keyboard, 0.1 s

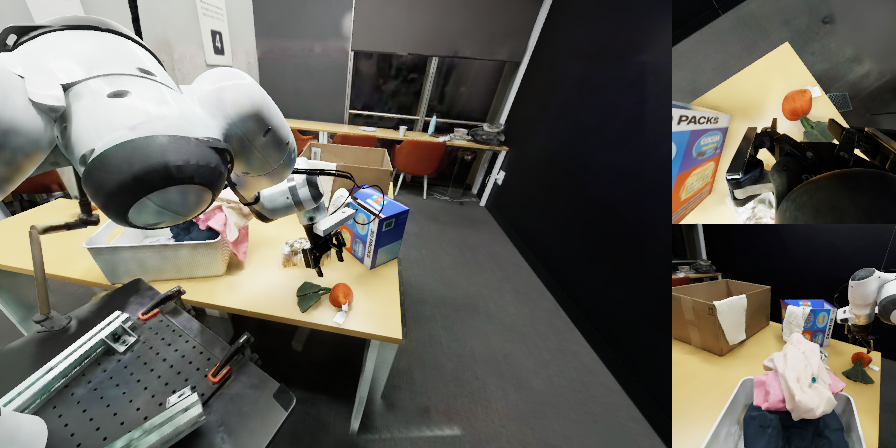R 21 529 599, 36 90 -24, -67 8 -74, 89. Camera 645, 3 52 85, 100 -7 0

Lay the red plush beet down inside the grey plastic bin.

> d1 f3 s1
